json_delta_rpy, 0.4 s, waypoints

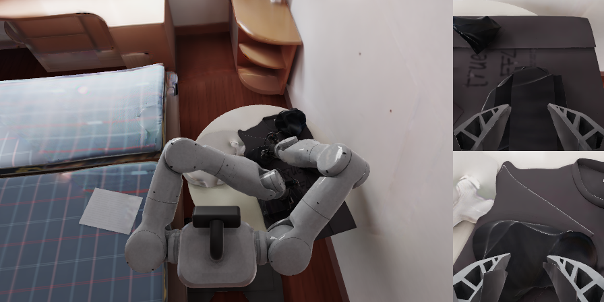R 489 -231 79, 45 23 -87, 45 -89 0, 42. L 240 -286 166, 14 -48 -86, -96 -28 0, 43. Camera -84 -33 1200, 46 1 -89, 1 -100 -1

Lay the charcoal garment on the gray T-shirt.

{"right": {"position": {"x": -2.0, "y": -2.0, "z": 10.0}, "rotation": {"roll": 0.1, "pitch": 0.2, "yaw": -0.3}, "grip": 0.55}, "left": {"position": {"x": 0.0, "y": -0.3, "z": 0.9}, "rotation": {"roll": 0.1, "pitch": -0.1, "yaw": 0.6}, "grip": 0.55}}
